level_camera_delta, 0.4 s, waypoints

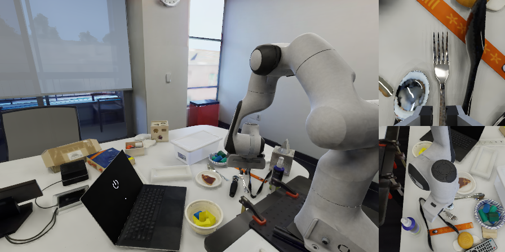R 320 588 893, 0 100 0, 100 0 -8, 13. Camera 651, 1 34 94, 100 -3 0

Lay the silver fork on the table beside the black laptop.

R505548504499497500502
